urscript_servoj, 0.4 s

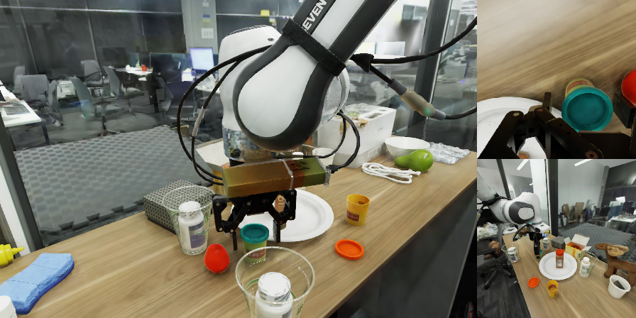R joints 10 28 -1 -118 -1 144 46, 582 94 36, -2 -1 -100, 59 81 -2, 69. Camera 298 433 368, 64 -68 -37, -74 -67 -4
servoj([0.1823, 0.4853, -0.0233, -2.0513, -0.0157, 2.5162, 0.7946])
rq_move(45)

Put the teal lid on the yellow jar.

servoj([0.1772, 0.4880, -0.0194, -2.0542, -0.0136, 2.5341, 0.7858])
rq_move(44)
